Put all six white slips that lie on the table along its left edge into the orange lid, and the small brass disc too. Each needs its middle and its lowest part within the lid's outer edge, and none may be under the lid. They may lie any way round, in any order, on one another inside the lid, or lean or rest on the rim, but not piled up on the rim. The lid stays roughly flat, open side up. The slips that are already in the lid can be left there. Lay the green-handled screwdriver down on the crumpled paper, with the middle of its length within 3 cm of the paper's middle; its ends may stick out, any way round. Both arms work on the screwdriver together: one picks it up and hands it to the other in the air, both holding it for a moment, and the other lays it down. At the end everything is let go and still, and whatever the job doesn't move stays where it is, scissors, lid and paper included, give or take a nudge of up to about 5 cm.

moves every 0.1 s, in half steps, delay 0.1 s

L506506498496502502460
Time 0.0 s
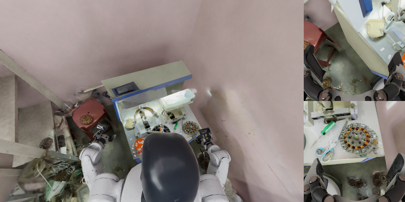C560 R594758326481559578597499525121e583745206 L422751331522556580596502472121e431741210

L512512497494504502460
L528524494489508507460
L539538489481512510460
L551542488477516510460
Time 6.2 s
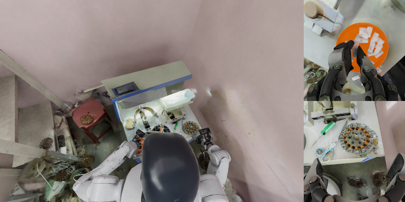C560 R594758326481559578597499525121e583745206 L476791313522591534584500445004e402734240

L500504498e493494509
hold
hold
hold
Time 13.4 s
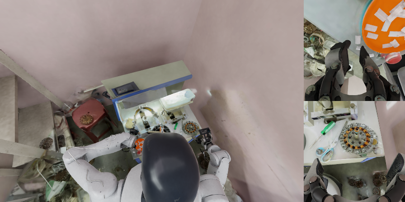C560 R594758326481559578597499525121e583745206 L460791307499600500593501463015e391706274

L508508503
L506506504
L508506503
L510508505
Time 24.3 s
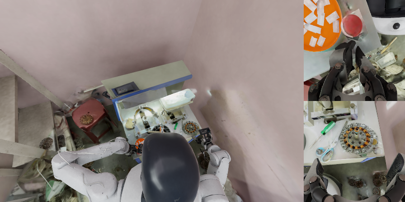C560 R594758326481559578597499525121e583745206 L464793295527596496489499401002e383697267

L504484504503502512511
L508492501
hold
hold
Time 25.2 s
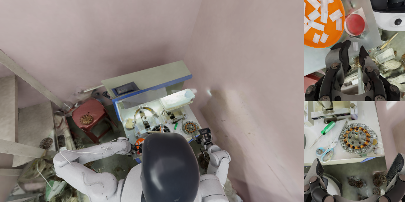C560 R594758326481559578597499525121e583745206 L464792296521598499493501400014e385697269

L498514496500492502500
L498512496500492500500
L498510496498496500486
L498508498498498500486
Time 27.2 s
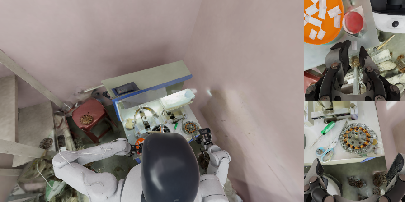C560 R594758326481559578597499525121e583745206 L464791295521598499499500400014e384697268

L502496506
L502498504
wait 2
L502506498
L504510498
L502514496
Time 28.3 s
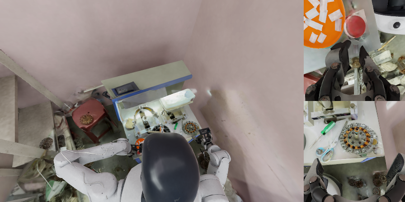C560 R594758326481559578597499525121e583745206 L465793295521598500499500400014e385698269

L498506498500498502486
L498506498500498502486
L500504496498500500495
L498504496
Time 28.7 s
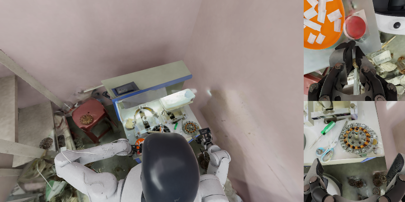C560 R594758326481559578597499525121e583745206 L465794295521598500499500400000e385699269

hold
hold
hold
L498472498500500504500
L498444498501500508500
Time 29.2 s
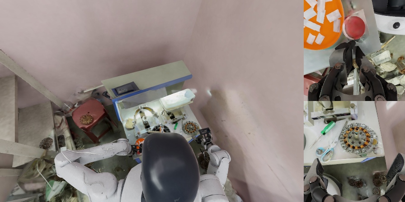C560 R594758326481559578597499525121e583745206 L464794294520598499499499400000e385699269

L502450506503500512515
L500474506503500516515
L504494502501502516511
L504504502499502516500
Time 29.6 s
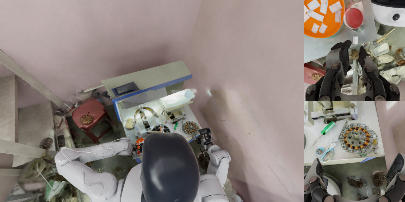C560 R594758326481559578597499525121e583745206 L463787294508600500500500400014e387698272

L502516500499502514500
L502526502501502510500
L500518500
L500506498
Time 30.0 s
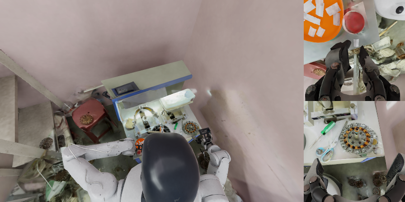C560 R594758326481559578597499525121e583745206 L463791294500600500499500400014e391701277

hold
hold
L502504500
L502510500
L502512498
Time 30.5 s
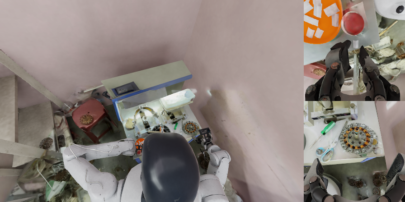C560 R594758326481559578597499525121e583745206 L463792294500600500499500400014e391702277

L500512498500502500500
L502510498
L502510496e505492510
L502508498500502500486e503490512
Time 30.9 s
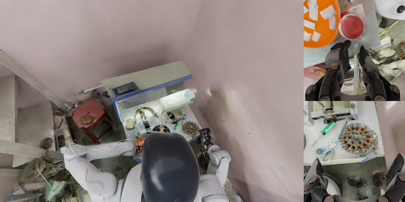C560 R594758326481559578597499525121e583745206 L463794294500600500498500400014e391703277

L498502502500502500486
L500500500500500500495
hold
hold
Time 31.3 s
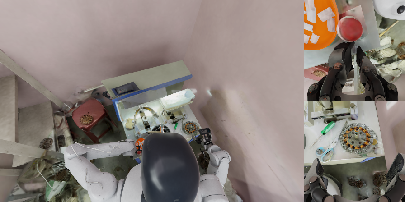C560 R594758326481559578597499525121e583745206 L463795294500600500498500400003e391701278

hold
L496474500499498492497
L494448500501496484497
L516452521504490474497
L541472533503488464497
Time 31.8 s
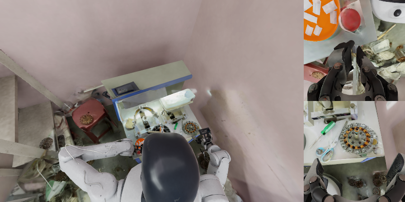C560 R594758326481559578597499525121e583745206 L463789294508600500500500400004e388698275

L562488549503488462497
L575500560501486464497
L570512551502490472497
L553520538502492480497e521538510
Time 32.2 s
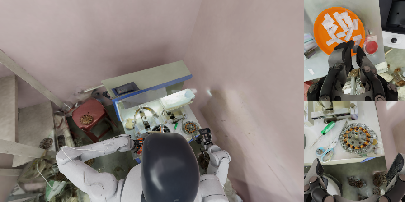C560 R594758326481559578597499525121e583745206 L477787304535594503509500400003e387698273

L526522518499496490497e512530501
L506520506
L502510502
hold
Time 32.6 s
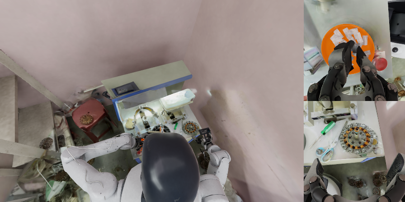C560 R594758326481559578597499525121e583745206 L482791307540591504512500401003e390703274

hold
hold
hold
R492508505496506502460 L500498500500500500514
R483514509492510505460 L500496500502500500507
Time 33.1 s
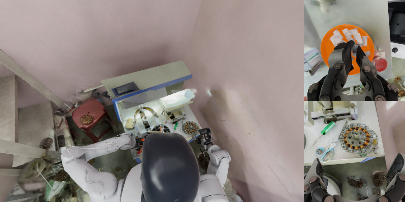C560 R594758326482560578597499524115e582746207 L482791307540591504511500401005e390703274

R458528523487520509460 L494482502500500504500
R443540535481530512460 L490470503499498508500
R419546543479534516460 L470470520499496516506
R415550545477538518465 L450478528496494522507
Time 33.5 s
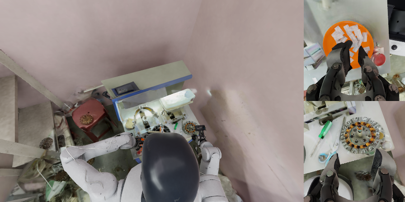C560 R588766331493569572600506503054e575749214 L479788308535593504513499401011e389701275

R409552547476538520480 L430486548496492528500
R412550549476538520492e439514585 L417490563497492532500
R412546549477528516500e444506583 L420494575497492532500
R413546547479520514500 L428498582497490532500e529504536
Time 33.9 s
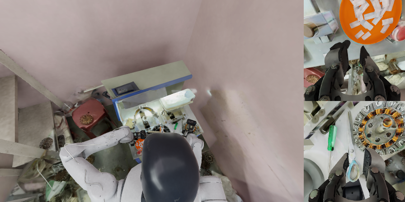C560 R573778339504581558595515472027e562753228 L464786317514599501518498402016e391698279

R425538542481516512500 L446506575496490528500e537508541
R435532535485512509500 L463512563496492524500
R456518526491506507500 L477522540497496518500
R471512514492502505500 L490528523499496512500
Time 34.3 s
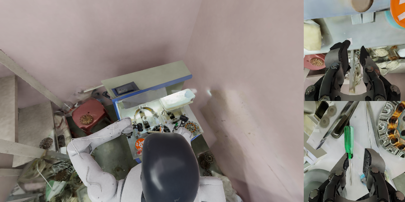C560 R558786347504589546589517459027e554752241 L453789331493600498524500403016e398699287

R489504509 L494518506499498508500
R494500504e508502503 L498506500e507492509
R498500500e510502499 Le500490506
hold
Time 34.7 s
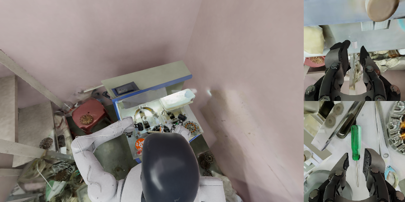C560 R557787348504590544589517458027e553752244 L453791332490599498525500403016e401700289

hold
hold
R496510500 L500512500
R494516502 L502520500
R494520500 L502524496
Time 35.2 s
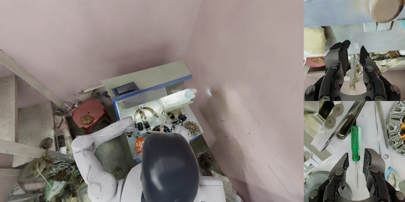C560 R557788348504589545589517458027e554752244 L453793332489599498525501403016e401700289

R494512498 L502514496
R496512498 L500506496e503484510
R496512500e514504497 Le501478510
R496514498e516504497
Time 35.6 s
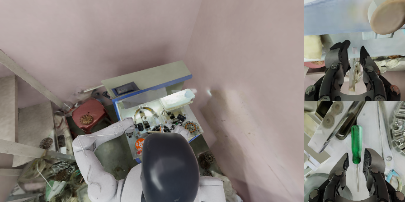C560 R556790348504589545589517458027e554752243 L453794332490599498525500403016e402700290

R502512500
R500514500
R500510498
R500508498500500500473 L500502500500500500484e503484508
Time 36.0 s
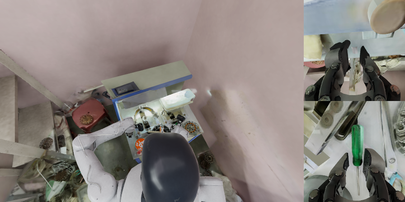C560 R556792348504589545589517458027e555752243 L453794332489599498525500403016e402698291

R500504500500500500473 L500502500500500500484e503482510
R500504498500500500481 L498502498498502500494
R500504498500500500481
R500504498500500500481
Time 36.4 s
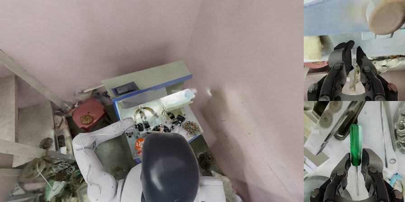C560 R556793348504589545589517458020e555752243 L453795332490599497524500403004e403697292

R500504498e510502499
R500504496e510502499
R500504496
R500504496
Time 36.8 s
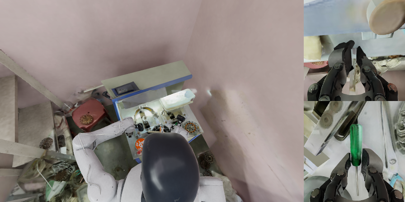C560 R556793349504589545589518458020e556752243 L453795332490599497524500403004e402696292

R500504496
R502494496500496500490 L500474500502498496497
R504486494500494498490 L500448500503496492497
R511466487502486496490 L509450493509492483497
R513446483506478496490 L521468480510490477497
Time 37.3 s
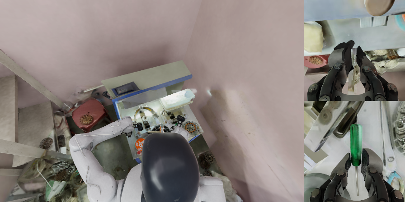C560 R556790346502589545592516464020e559753241 L453788331496600500528501404004e398694288

R513450467508476495490 L535484457510490471497
R512462449507474493490 L550490444512490469497
R508478447506478494490 L563496435509490467497
R506484455506482496490 L575498436509488467497
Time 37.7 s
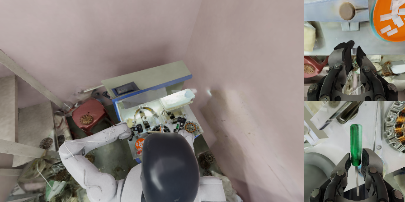C560 R558783339497588548597515479020e564753235 L461786324515599508536502407003e390693281

R504490470504488498490 L578502448510490471497
R505492482502494498490 L579506456508492473497
R502494494 L560516467505494482497
R500496500 L544524474503498488497e510534495
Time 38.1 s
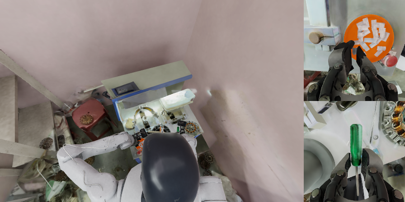C560 R558782333495587549598513487020e567753229 L476787315533593517544501410003e388697276

R500496502 L525522488502500494497e508528495
R500496502 L509520493
R500496502 L502508502
R500496502
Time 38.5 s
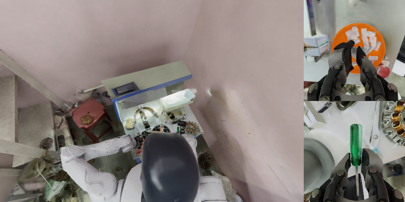C560 R558782333495587549598513487020e567753228 L480791313536592518545500411003e389701275

hold
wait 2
R499498492502492500490 L502498500500500500514
R501498484500486498490 L502498500500500500507
R507502463498470496490 L500492500500500498500
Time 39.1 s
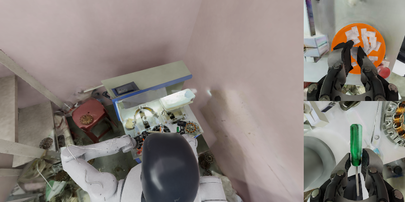C560 R558781332493587550599513491020e569753227 L480791313536592518545500411009e389701275

R506500447498456494490 L498488500498498496500
R515500435497452490490 L494474498495496490500
R513500431497446490490e603470456 L494462496495496488500
R509502431497444490490e617460463 L485456493492492481520
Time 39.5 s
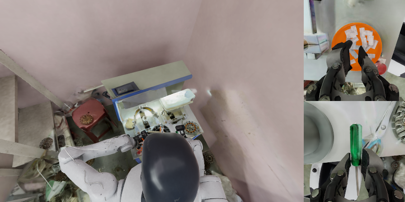C560 R557780322479587544596511524020e580750220 L480787312540590516546495411010e387699272

R509502431499444486490 L483454485488490471520
R495500436499444488490 L470460476483486465512
R483500441497444490490e594452503 L467462468481486461500
R476500446495442492490e600448522 L471466462479484464500
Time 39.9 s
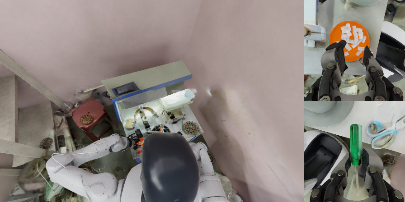C560 R555780308468589533579506561020e598743216 L477777308560579511548475416029e380692262

R476502446497440488490 L477468462479484466500
R466498455499442490490 L489468457484488469500
R454498455497442492490e553470560 L495470456484488475500
R451496462497442492490e548474578 L504468452484490475500
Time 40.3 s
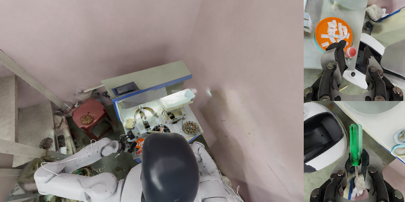C560 R547780297462591515546504589020e612737222 L474770300577563508547452426029e376685251

R453496464499440490490 L508468453488492477500
R429492468508450497490 L507476459488492481500
R401488468514460505490e478522548 L505480465491494485500
R385486465515462507490e466526557 L504486476493496491500
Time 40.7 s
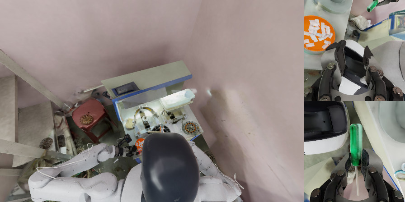C560 R535779289463593503509501600020e614736236 L475763292586551509542439433029e375681246

R382484473517464507490 L503492484496498494500
R378480484519462509490 L503496492
R377478490519458509490e434526583 L502500494
R382476507521456508490e433514594 L502500496
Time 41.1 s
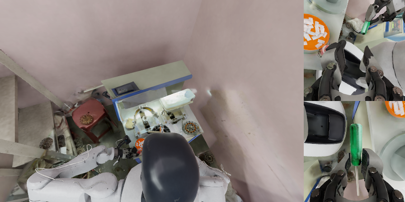C560 R508775283457590502479487597020e603742250 L476762290588547509541436435029e375680245

R385472521523456510490
R406474526521462508490
R422478524517468509490e456484576
R447484518510480505490e481474568
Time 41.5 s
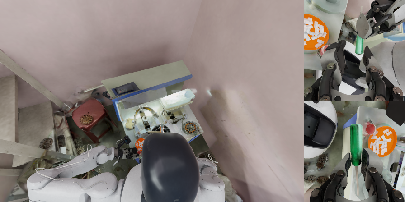C560 R491771286451587501456474586020e592744263 L476762290588547509541436435029e375680245

R471492518510488501490
R485496509504494502490
R496498502e501492514
Re503492512
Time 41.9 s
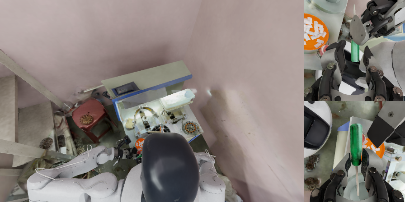C560 R485770288449586501450469581020e589741271 L476762289588547509541436435029e375680244

R502502504
hold
hold
L503510488500502498500
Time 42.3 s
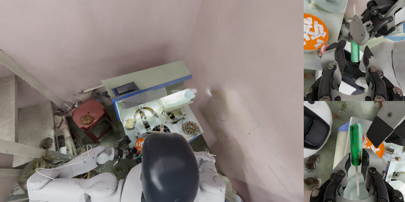C560 R485770289449586501450469581020e590740272 L476762289588547509541436435029e375681245

L506520479502504496500
L506522479
L505518486500502496500
L505514490
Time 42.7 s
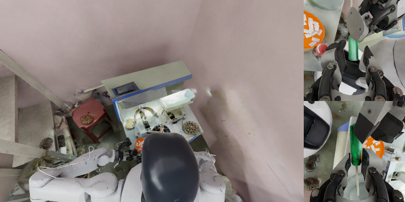C560 R485770289449586501450469581020e590740272 L477765286589545507538436434029e375682246

L503514492
L504512494
L504510494
L504510496
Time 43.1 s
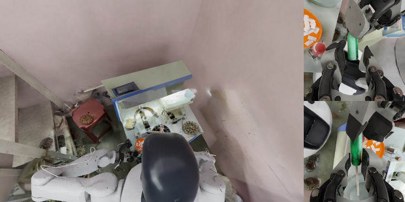C560 R485770289449586501450469581020e590740272 L478767284589545507537435433030e375684247

L504510494
L504508494
L502506498500500500470
L502502500500500500470
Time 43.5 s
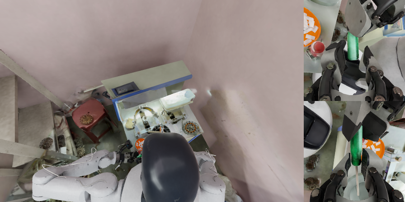C560 R485770288449586501450469581020e590740272 L478769284589545507538436433021e375685247

L504498498498500500479
L504498496498500500480
L502498496500502498480
L502498498
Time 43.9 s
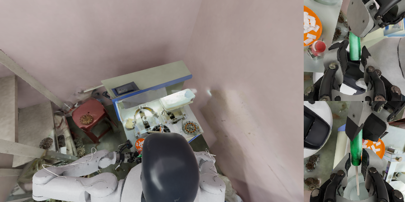C560 R485770288449586501450469581020e590740272 L478769283589545507538436434021e376685247

hold
hold
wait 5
R500498502502500500514
R500498502502500500514
